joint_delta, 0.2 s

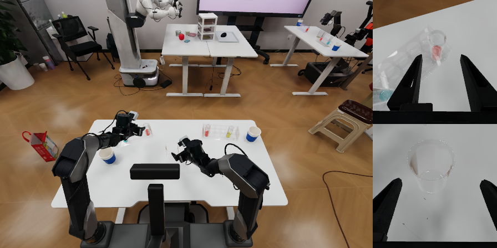R joints 40 104 -44 -32 -4 0, 346 -57 138, 69 53 -50, 61 -79 0, 95. L joints -17 112 -71 -9 -2 1, 482 180 162, 78 -27 -57, -33 -94 0, 46. Camera -120 -69 856, 67 -2 -74, -1 -100 2

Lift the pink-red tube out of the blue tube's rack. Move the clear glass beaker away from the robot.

R506512486503502499500 L498512484504500501499
